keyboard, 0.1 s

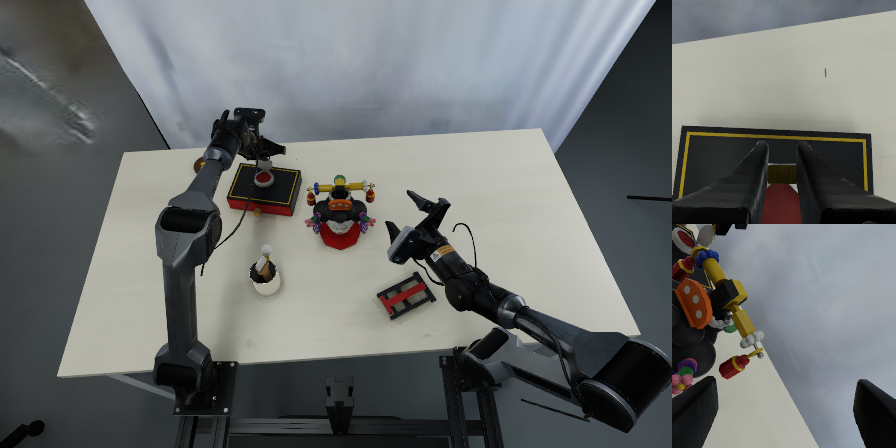R 132 680 451, -43 20 88, 48 -77 41, 76. L -213 787 720, 9 84 54, 99 -2 -14, 14. Camera 934, -1 85 53, 100 1 0

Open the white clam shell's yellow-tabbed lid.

R> a6 f5 s4 k2 q1 j1 L> d2 r8 s8 q2 l1 x14
